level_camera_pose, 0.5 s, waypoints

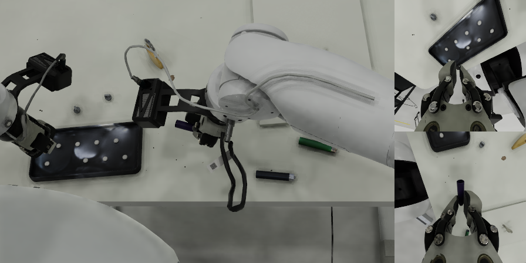R -130 785 421, -42 89 18, 20 -10 97, 12. L -386 778 409, 10 99 14, 82 0 -58, 7. Camera 860, -15 87 46, 99 17 0
R467696355458589518520490597012 L404695352510599514582500442007

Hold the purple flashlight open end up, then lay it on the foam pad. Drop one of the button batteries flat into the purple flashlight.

R450693355429561536537488592000 L407678354510598515582501442000
